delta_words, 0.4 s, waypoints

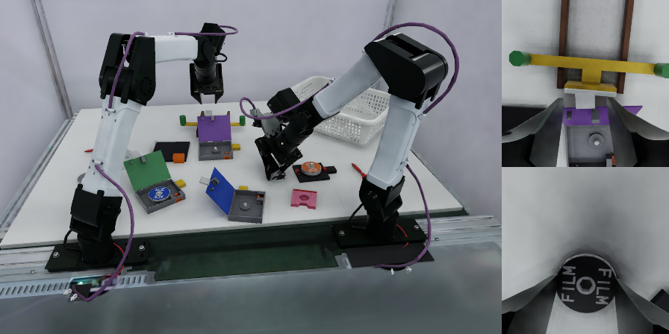R 70 588 848, -41 81 42, 72 0 69, 55. L -133 470 1076, -7 71 70, 99 -1 11, 45. Camera 607, 0 56 83, 100 0 0

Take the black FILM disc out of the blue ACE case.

R right 2 up 1 away 3 tipaway 1 tipleft 1 close 40 L right 0 tipaway 0 open 1
